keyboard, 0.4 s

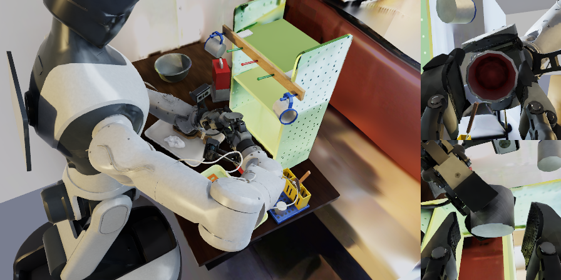R 56 762 727, -40 2 92, 18 -98 10, 60. L 48 763 736, 51 -62 -60, -73 6 -69, 43. Camera 1077, 0 76 65, 100 0 0

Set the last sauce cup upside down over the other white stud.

R> w1 x60 L> x43
